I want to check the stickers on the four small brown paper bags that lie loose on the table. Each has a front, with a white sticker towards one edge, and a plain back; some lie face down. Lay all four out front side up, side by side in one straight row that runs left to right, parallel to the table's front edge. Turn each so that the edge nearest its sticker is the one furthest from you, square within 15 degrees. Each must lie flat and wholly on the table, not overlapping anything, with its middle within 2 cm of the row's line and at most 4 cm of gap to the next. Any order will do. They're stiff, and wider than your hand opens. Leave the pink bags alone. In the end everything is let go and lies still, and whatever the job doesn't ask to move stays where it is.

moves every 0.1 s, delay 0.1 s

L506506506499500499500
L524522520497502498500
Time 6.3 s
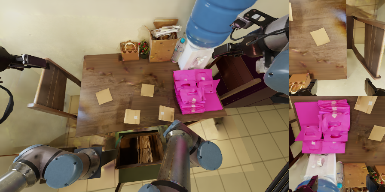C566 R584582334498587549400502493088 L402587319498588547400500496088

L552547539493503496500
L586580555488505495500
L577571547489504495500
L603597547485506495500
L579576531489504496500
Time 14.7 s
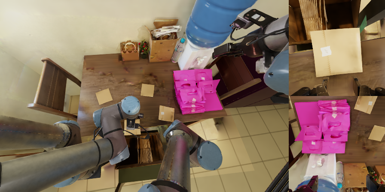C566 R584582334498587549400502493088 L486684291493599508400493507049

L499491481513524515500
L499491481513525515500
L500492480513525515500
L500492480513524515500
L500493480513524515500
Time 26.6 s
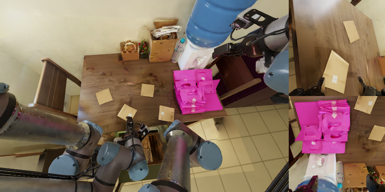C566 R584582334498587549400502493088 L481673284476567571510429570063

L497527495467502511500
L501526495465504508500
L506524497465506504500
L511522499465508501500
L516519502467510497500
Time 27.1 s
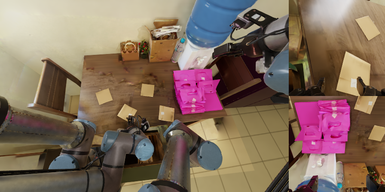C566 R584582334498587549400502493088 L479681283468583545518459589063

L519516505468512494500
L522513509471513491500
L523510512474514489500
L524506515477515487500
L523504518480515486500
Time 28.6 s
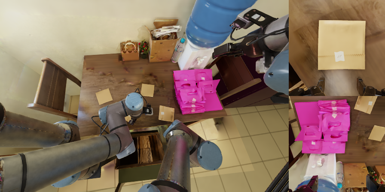C566 R584582334498587549400502493088 L494686292500600500547500588063

hold
hold
hold
hold
hold
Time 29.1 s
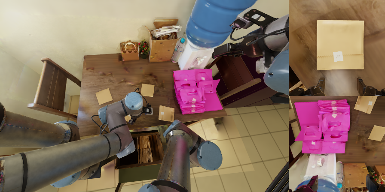C566 R584582334498587549400502493088 L494686293501600500547500588063

L500504500
L500509500500499500500
L500512500
L499514500
L499512500
L498511500
L497508500
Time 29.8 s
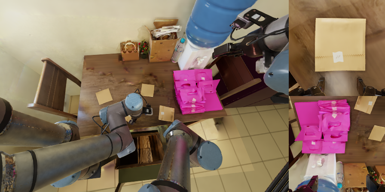C566 R584582334498587549400502493088 L494689293501600500547499588063

L497506501
L495503501
L494502502
L493501503
L492501504
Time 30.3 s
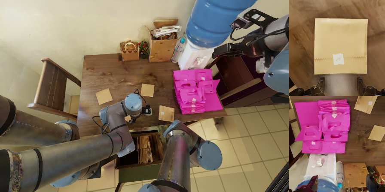C566 R584582334498587549400502493088 L493691293501600500547499588063

L489500506500496500500
L487500508500493500500
L485500510500490500500
L484500511500488500500
L483500511500487500500
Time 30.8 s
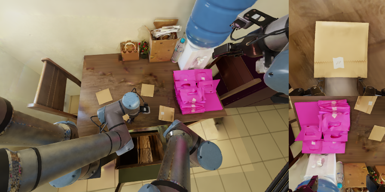C566 R584582334498587549400502493088 L490691296501600500543500590063

L482499511500486500500
L482499511500486500500
L481499510500485500500
L481500510500485500500
L480500509500485500500
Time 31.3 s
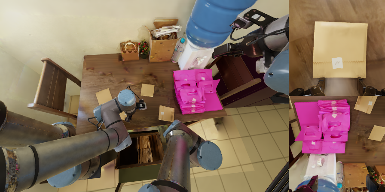C566 R584582334498587549400502493088 L485691299501600500529500596063

L480500508500485500500
L480500508500485500500
L480500507500486500500
L480500507500486500500
L479500506500486500500
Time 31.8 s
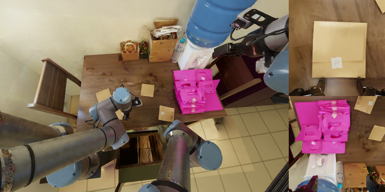C566 R584582334498587549400502493088 L479691302501600500515500599063

L479500506500485500500
L479500505500485500500
L479500504500485500500
L479500504500485500500
L479499503500485500500
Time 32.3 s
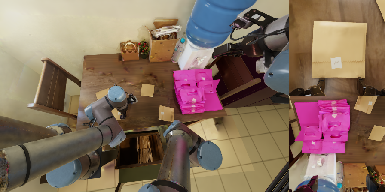C566 R584582334498587549400502493088 L473691303501600500500500600063

L479499503500485500500
L479499502500486500500
L483500501500489500500
L484500500500490500500
L485500500500490500500
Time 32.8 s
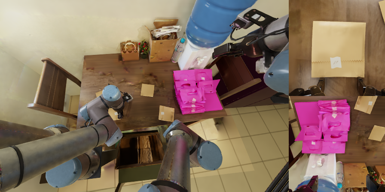C566 R584582334498587549400502493088 L467691304501600500485500599063

L486500500500491500500
L487500499500491500500
L487500499500491500500
L488500499500491500500
L489500499500493500500
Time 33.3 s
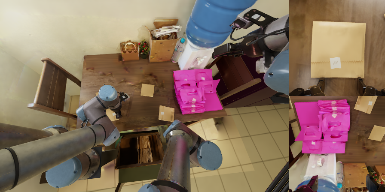C566 R584582334498587549400502493088 L463691304500600500476500597063

L492500499500495500500
L495499499500497500500
L498498500
L500496500
L501492500
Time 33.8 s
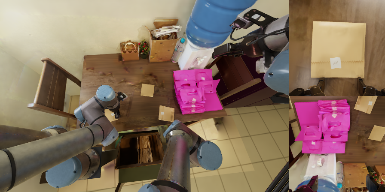C566 R584582334498587549400502493088 L461691304500600500471500596063

L502488501
L504484502
L504481502
L504485501
L503489501
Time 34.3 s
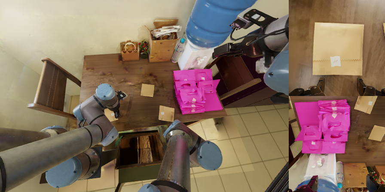C566 R584582334498587549400502493088 L461688305500600500471500596063

L502493500
L501496500
L501498500
hold
hold
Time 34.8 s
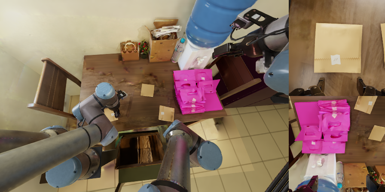C566 R584582334498587549400502493088 L462686305500600500471500596063

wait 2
L500500500500477500500
L500500500500455500500
L500500500499434500500
L500500500499420500500
L500500500499412500500
L499500500499409500500
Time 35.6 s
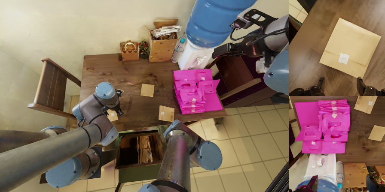C566 R584582334498587549400502493088 L462685305500600500431500572063

L499501500499406500500
L499501500499404500500
L499501500500402500500
L499501500500400500500
L499501500500398500500
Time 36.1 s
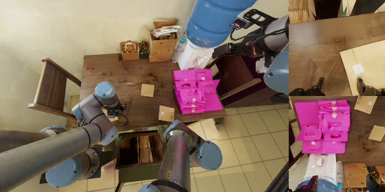C566 R584582334498587549400502493088 L462685305501600500400501492063

L499501499499396500500
L499501499499393500500
L499501499499391500500
L499501499499411500500
L499501499499431500500
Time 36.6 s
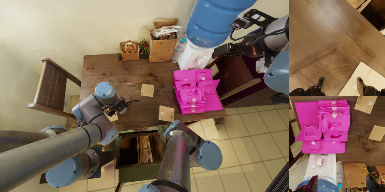C566 R584582334498587549400502493088 L462685305501600500443501418063

L499501499500452500500
L499501499500471500500
L498501499500485500500
L498501500500493500500
L498501500500497500500
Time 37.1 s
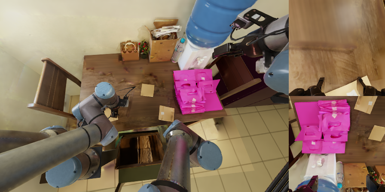C566 R584582334498587549400502493088 L462685305501600500488500401063

L498501500
L499501500
hold
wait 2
L476500496500494500500
L428499482500479500500
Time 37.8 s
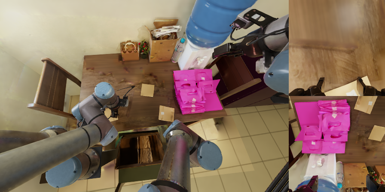C566 R584582334498587549400502493088 L462685305501600500491500400063

L385501464500465500500
L395501465500468500500
L402504461500469500500
L435504470500479500500
L460503480500486500500
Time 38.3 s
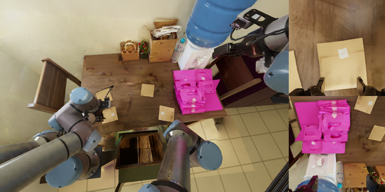C566 R584582334498587549400502493088 L435685297501600500518500402063

L478502488500492500500
L490501494500496500500
L495500497
L498500499
hold
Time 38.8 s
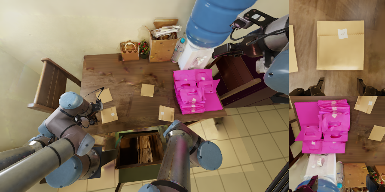C566 R584582334498587549400502493088 L428686293501600500527500404063

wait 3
L501504501
L501509501
L501512501
L500514500
L501512500
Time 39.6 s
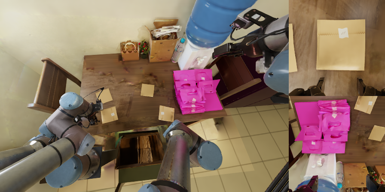C566 R584582334498587549400502493088 L428688293501600501527500404063

L501510500
L502508500
L503505500
L504504501
L506502502
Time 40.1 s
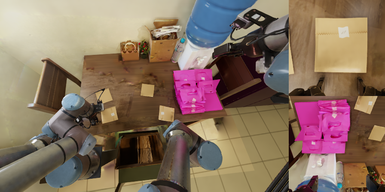C566 R584582334498587549400502493088 L428691294501600500527500404063

L507501502
L509501503
L513500504500499500500
L516499505500498500500
L519499505500495500500
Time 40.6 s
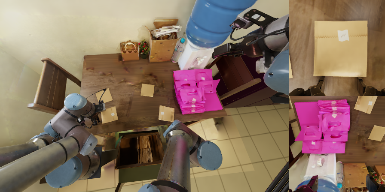C566 R584582334498587549400502493088 L430691294500600500527500404063

L521499504500492500500
L522499504500489500500
L523499505500487500500
L523500505500487500500
L523500506500486500500
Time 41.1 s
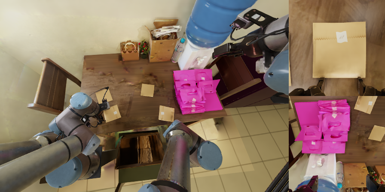C566 R584582334498587549400502493088 L436691295500600500535500406063

L523500506500486500500
L523500507500486500500
L523499508500486500500
L523499508500486500500
L523499509500486500500
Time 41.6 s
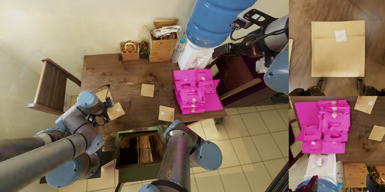C566 R584582334498587549400502493088 L442691296500600500549500413063

L522500509500486499500
L522500510500486499500
L522500510500486499500
L522500511500486500500
L521500511500486500500
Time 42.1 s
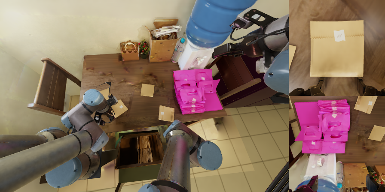C566 R584582334498587549400502493088 L449691299500600500561500421063

L521499512500486500500
L520499513501486500500
L520499514501486500500
L520500514500486500500
L519500515500486500500
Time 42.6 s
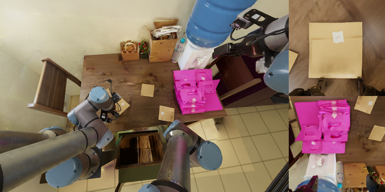C566 R584582334498587549400502493088 L454691302500600500572500430063

L519500515500486500500
L518500515500486500500
L518500515500486500500
L517500516500487500500
L517500517500487500500
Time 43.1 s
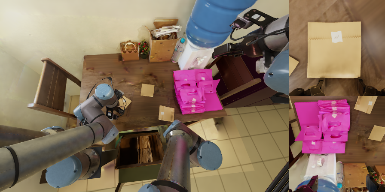C566 R584582334498587549400502493088 L460691307500600500581500442063

L516500517500486500500
L516500518500486500500
L515499518500486500500
L515499518500486500500
L514500519500486500500
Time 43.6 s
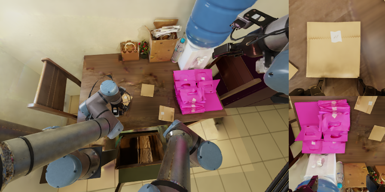C566 R584582334498587549400502493088 L464691311500600500589500454063

L513500519500486500500
L513500520500486500500
L512500520500486500500
L512500520500486500500
L511500520500486500500
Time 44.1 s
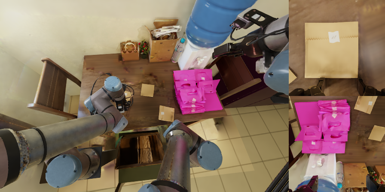C566 R584582334498587549400502493088 L468691317500600500594500467063

L510500521500486500500
L510500521500486500500
L509500522500486500500
L509500522500486500500
L508500522500486500500
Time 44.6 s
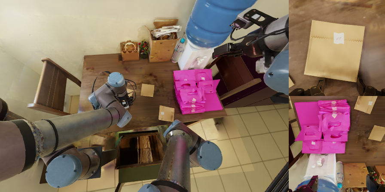C566 R584582334498587549400502493088 L471691323500600500598500481063

L507500522500486500500
L506500522500486500500
L506500522500486500500
L504500517500489500500
L504500517500490500500
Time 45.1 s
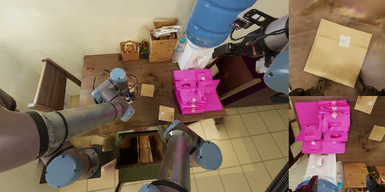C566 R584582334498587549400502493088 L473691329500600500600500496063

L503500516500490500500
L503500515500491500500
L503500514500491500500
L502500514500492500500
L502500513500492500500
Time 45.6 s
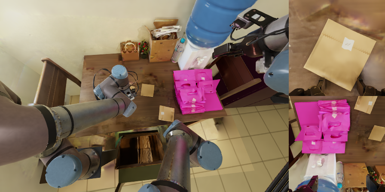C566 R584582334498587549400502493088 L474691334500600500600500506063

L502500512500493500500
L501500509500495500500
L501500506500497500500
L501499503
L501497501
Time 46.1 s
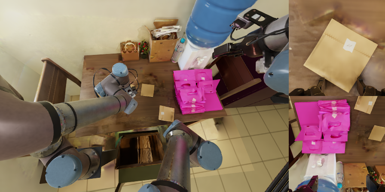C566 R584582334498587549400502493088 L475691337500600500599500512063

L501493499
L501489498
L501484497
L501481497
L501484498
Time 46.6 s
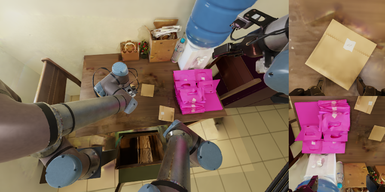C566 R584582334498587549400502493088 L475689336500600499599500513063

L501489498
L501493499
L501496500
L501497500
L501498500
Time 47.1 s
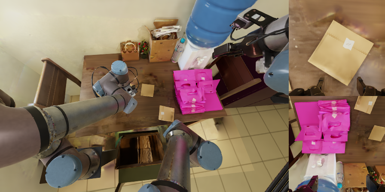C566 R584582334498587549400502493088 L475686336500600499599500513063

hold
hold
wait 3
L500501500500522500500
L500501500501545500500
L500501500501566500500
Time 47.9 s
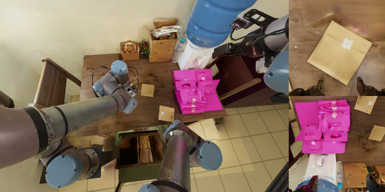C566 R584582334498587549400502493088 L475685336500600500600500508063

L500501500500580500500
L499501499500588500500
L499501499500591500500
L499501499500594500500
L499501499500596500500
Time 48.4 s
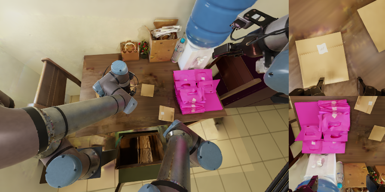C566 R584582334498587549400502493088 L475685336500600500577500436063

L499501500500598500500
L499501499500601500500
L499501499500603500500
L499500499500605500500
L500500500500608500500
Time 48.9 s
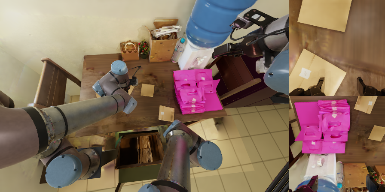C566 R584582334498587549400502493088 L475685336500600500500500400063

L500500500500610500500
L500500500500590500500
L500500500500570500500
L500500500500550500500
L499501500500530500500
